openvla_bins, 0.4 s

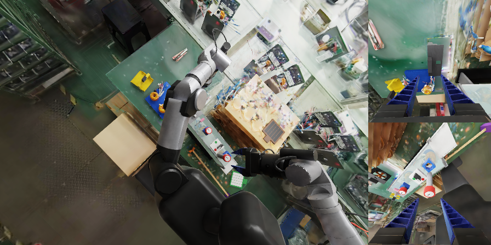R 240 181 712, -48 8 87, -4 99 -11, 58. L 89 -253 916, -16 10 98, 63 78 2, 58. Camera 1058, 16 -10 -98

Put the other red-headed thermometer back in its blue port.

125 128 133 128 128 130 144 128 128 128 128 128 128 143
